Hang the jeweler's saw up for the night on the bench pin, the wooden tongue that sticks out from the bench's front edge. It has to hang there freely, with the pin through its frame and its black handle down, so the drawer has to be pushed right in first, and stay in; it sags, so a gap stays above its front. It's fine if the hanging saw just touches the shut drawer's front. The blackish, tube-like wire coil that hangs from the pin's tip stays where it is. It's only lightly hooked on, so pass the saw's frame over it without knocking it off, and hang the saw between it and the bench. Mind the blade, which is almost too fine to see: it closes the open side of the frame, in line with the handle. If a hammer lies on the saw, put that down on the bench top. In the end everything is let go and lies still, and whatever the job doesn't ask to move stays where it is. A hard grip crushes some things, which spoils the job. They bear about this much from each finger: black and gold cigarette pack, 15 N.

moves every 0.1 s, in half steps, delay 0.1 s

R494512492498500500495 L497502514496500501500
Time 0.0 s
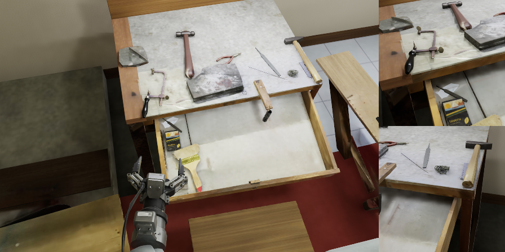C558 R647688381456524586589500546101e689699229 L483687345505525597600501495100e506700192

R489522485498500500495 L494506527489500502500
R479542475496500499482e502472462 L489506549483500502491e399474541
R473554465493502496484e504462454 L486508562479500501491e369454555
R471554465493500496489 L490510555481502504493
R469548466494500499481 L487510557479502503491
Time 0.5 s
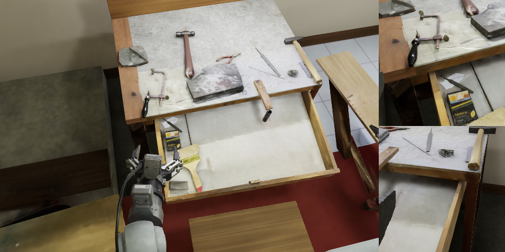C558 R644696376457528586589499545083e689695223 L480689355503537593600501496093e488693200

R471556465492500498484 L484514562477502503493e357368560
R469554462492500498488e493474466 L480516561476502507495
R469554462492502498481e493474468 L481520559474500505492
R468558462492500498483 L480514563475500503493e410336592
R467556464494500499488 L476510562478500505495e432356593
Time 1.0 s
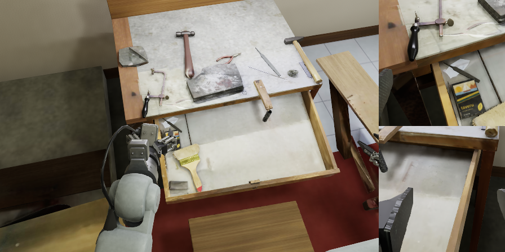C558 R637709368459534585590499544058e686689214 L478692370504555583600501494082e460668217

R471556465492502498481 L468514559475498509491
R470558460492502500484 L475516564472500504492e474432607
R469554462494500499489 L471508575472500504494e476396626
R471558465492500498482 L460512587466498507491e483356650
R471562465492502498484 L445514598459496511493e496308675
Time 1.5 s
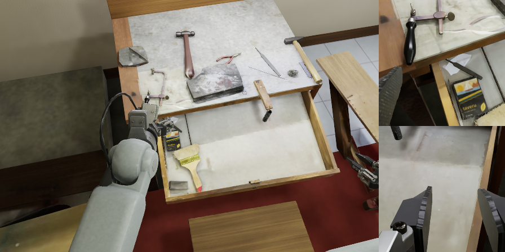C558 R630723359461539583590499543033e682686208 L477695381506565576600500492071e451650235

R473558465492502498489 L431510606454496514495e510282691
R472562469492500500486e507490497 L408508610450494522491e533248710
R485540484496500501489e517492506 L386492589457492527492e539252675
R494520492498498500492 L360472565466488533495e542262630
L343452543478484534500e544286586
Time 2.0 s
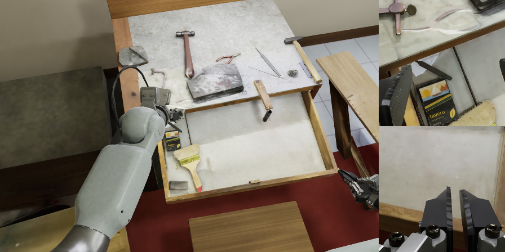C558 R625735353462544582591500542009e682684206 L488705394516577562599491486059e451638258

L349444526487482530500e540324548
R490528490496502499500 L371462535484484525500e549366566
R481550483 L421492544480492514500
R479566491496500499500e503516515 L464528549476498507492
R485572503496500499500e508526526 L475544550474498505492e590446629
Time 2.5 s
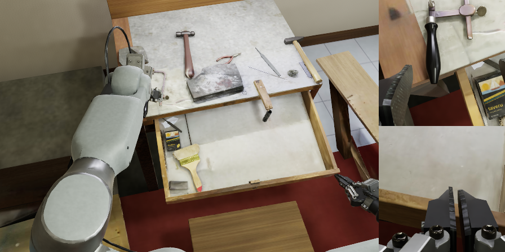C558 R623741351463545581591500542007e681685207 L469701403501587550600503492057e462610278

R487568505 L471542545476498507495
R490560508498500500494 L467538538482498508492
R495550513498500500494 L469536528484498507493
R496540516 L479532522485498505495e588504583
R497532512 L479524520488498506500e580510571
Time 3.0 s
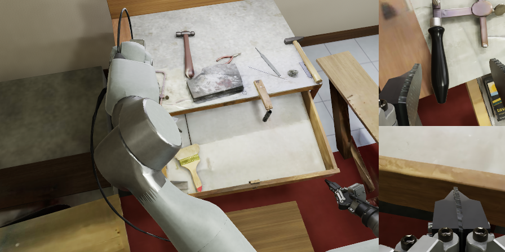C558 R620756353463547580591500542000e681691212 L467712413500594533600503492046e483604304

R496526507 L476518515492498506500
R497520505e509508516 L480516508492498506500
R496516507e511506515 L490512508493500503500e542520534
R497514505 L490512508495502503500
R499514506 L486512507495500505500
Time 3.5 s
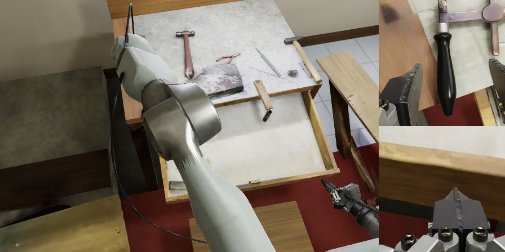C558 R620761355463547580591501542000e682695216 L465715417498596527600504492045e498607317

R499514506 L492514506493498503500
R498514508 L492512508495500505500
R499508504 L482508500496500507500e521522517
L490502498
hold
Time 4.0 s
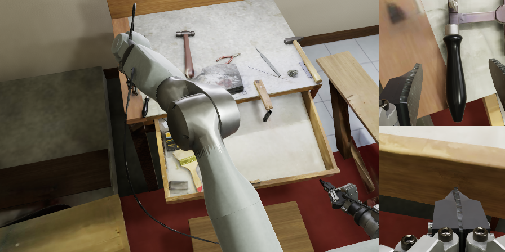C558 R620764356463547580591501542000e681696217 L463718418496597524600506493045e506613323

hold
hold
hold
R495500503 L502506502
R493500505 L502512502
R488500510 L499524504
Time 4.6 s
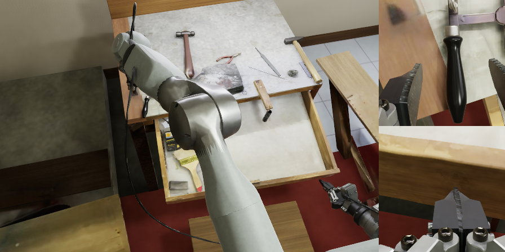C558 R619764356463547580591500542000e681697218 L463718418496597524600506493045e506614324

R485502513 L499532506
R480500516 L498538508
R480500516 L498538508
R478500516 L496536507
R480496518e501516521 L495536505498500502500
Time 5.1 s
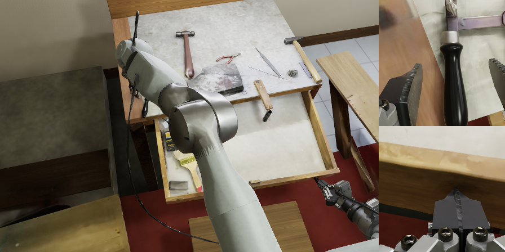C558 R615765359463548580591501542000e679700220 L464726420496597523600506492045e506621325

R478490524e503516525 L493528503
R477486528 L497518503
R477486538 L499506504500500500460
R480484545 L498502502500500500460
R483482556 L498500500498500500467
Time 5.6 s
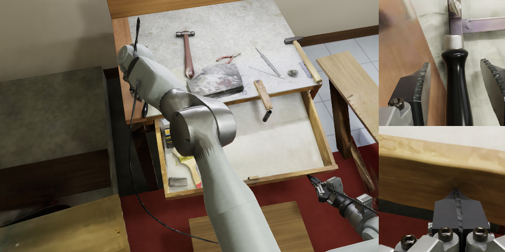C558 R610767363463549579591501542000e678704226 L463731421496597523599506492025e506627327

R486482562 L498500500498500500485
R485482575 L498500500498500500485
R486482581e493536568 L498500500500498500485
R485482585e494534574 L498494500
R485482587 L499490496
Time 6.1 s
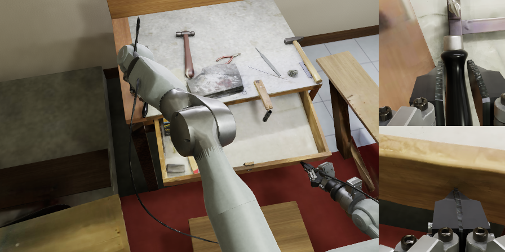C558 R607767377463549579591501542000e675712237 L463731421496597523600506492016e506626327

R490482561 L498490498
R490482561 L500476498
R488486571 L504464493
R492482562 L505468497
R492480564 L510462490506502501490e483430476
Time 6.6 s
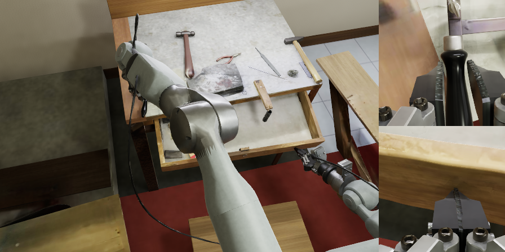C558 R604767392463549579591501543000e672718251 L463727419496597523600506493016e506620325

R490484574 L515454479510502502490e476400460
R494482562 L530458486510500494490
R494482562e496506556 L531458480511500498490
R490484574e491506568 L526454467514500503490
R494480562 L523462472508500500490e461434444
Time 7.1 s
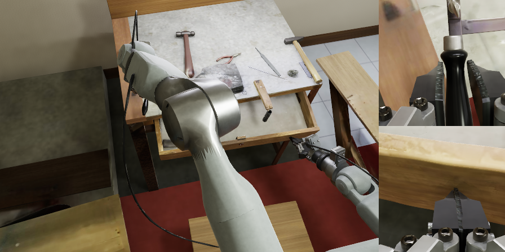C558 R601767405462549579591501542000e669721262 L466717415493595531599510493016e504603318

R494480564 L519476480504500499490e449464452
R492484574 L523480491507498495490
R494482562 L521482497507500497490
R496482554 L509490498
R494484554
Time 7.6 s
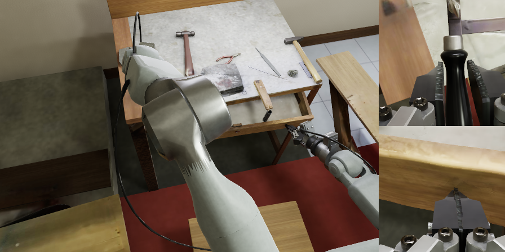C558 R599767418462549579590501543000e666722275 L469712411493593535599510493016e499593310

R494482552e495494548 Le487502493
R496482544e501494541 L499496504e487502493
R496482538 L503496505
R496482536 L502496502
R498482528
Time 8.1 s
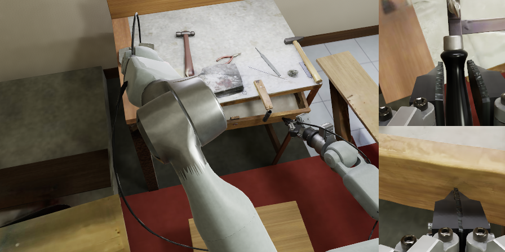C558 R598767426463549579591501542000e664721283 L469712411493593536599510494016e497593309

R499482524
R499482524
R498482526
R499482524e503494521
R499482522e506494520
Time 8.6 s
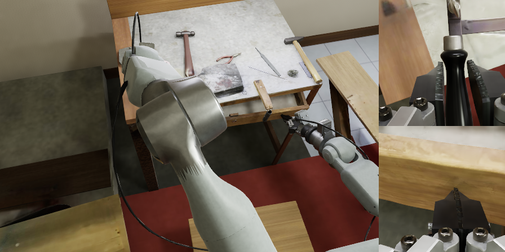C558 R597767429463549579591501542000e663721287 L469711411493593536599510494016e497593309

R501478525
R503474523
R500500500500500500500
R500500500
R502494492
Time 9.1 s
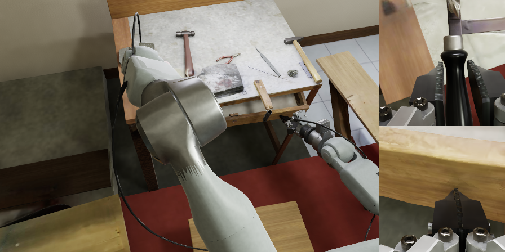C558 R596769429462550578590501543000e664720288 L469711411493593536599510494016e497593309

R504494493
R503498497
R506498501
R506498501
R507496485500500500514 L512504492504500499490
R510492472500500500508 L526508483509500498490
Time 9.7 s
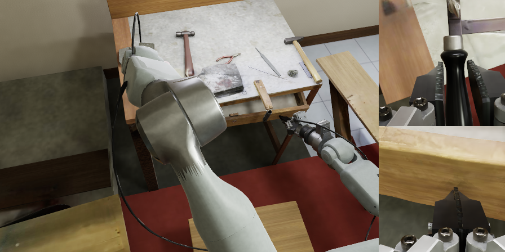C558 R596768428462549578590501543001e665720286 L469711411493593537599510494016e496592308

R515488450502498500519 L548518470515500497490
R518480436503496503513 L560522460519502496490
R518480436503496503510 L563526455515502495490e468480458
R520470445505492505519 L561526454515502495490e466490462
R525462450508486508516 L569522458520502494490
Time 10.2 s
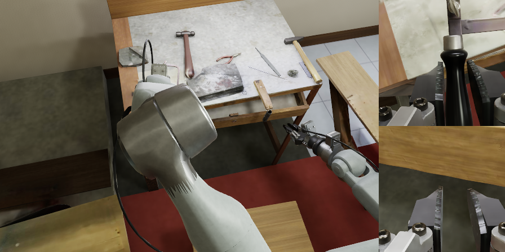C558 R599765415459547578589502546023e672719275 L479715404494586551599510495016e492587300

R535460453508486508511 L572526453519502496490
R523478470505492503500 L547520465509502496490
R521474478507490506514 L546522467509502496490
R524460475510482508514 L549518474519500498490
R541460472510480508510 L569532456519502496490e475524501
